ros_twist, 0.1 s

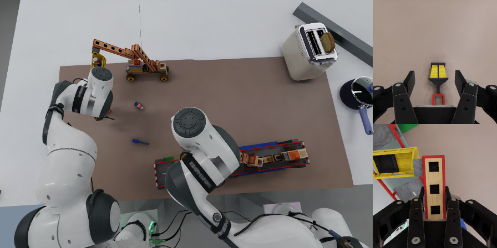R 390 94 252, -6 -10 -99, 95 -32 -2, 32. L 609 589 79, -14 49 -86, 95 30 1, 64. Camera 324 140 934, 23 -2 -97, -5 -100 1

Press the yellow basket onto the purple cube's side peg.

right_twist: {linear: {x: 0.000, y: 0.000, z: 0.000}, angular: {x: 0.00, y: 0.00, z: 0.00}}
right_gripper: {position: 0.000}
left_twist: {linear: {x: -0.003, y: -0.004, z: 0.007}, angular: {x: 0.00, y: 0.00, z: 0.00}}
left_gripper: {position: 0.064}
